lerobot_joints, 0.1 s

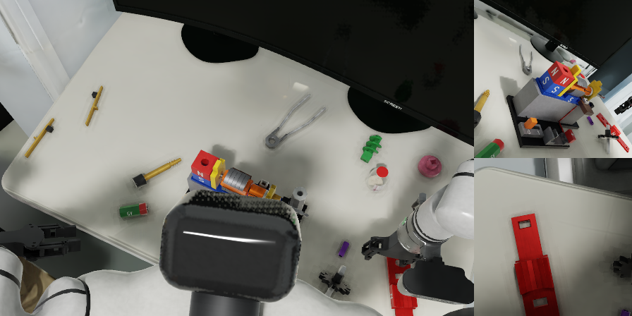R joints 34 59 -141 -121 -110 -68 -293, 209 -257 96, 1 4 -100, 6 100 4, 56. L joints 21 -68 105 64 36 92 -95, 147 278 189, 32 -87 -37, -57 -49 66, 47. Camera -44 -20 981, 42 5 -91, 13 -99 0
{"right_j1.pos": 33.7, "right_j2.pos": 58.9, "right_j3.pos": -140.8, "right_j4.pos": -120.8, "right_j5.pos": -110.4, "right_j6.pos": -67.9, "right_j7.pos": -292.7, "right_grip.pos": 90, "left_j1.pos": 21.2, "left_j2.pos": -67.7, "left_j3.pos": 105.0, "left_j4.pos": 63.6, "left_j5.pos": 36.0, "left_j6.pos": 92.2, "left_j7.pos": -95.4, "left_grip.pos": 76}

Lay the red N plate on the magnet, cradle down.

{"right_j1.pos": 26.7, "right_j2.pos": 56.9, "right_j3.pos": -145.5, "right_j4.pos": -116.6, "right_j5.pos": -114.8, "right_j6.pos": -60.4, "right_j7.pos": -309.1, "right_grip.pos": 92, "left_j1.pos": 21.2, "left_j2.pos": -67.7, "left_j3.pos": 105.0, "left_j4.pos": 63.6, "left_j5.pos": 36.0, "left_j6.pos": 92.2, "left_j7.pos": -95.4, "left_grip.pos": 76}
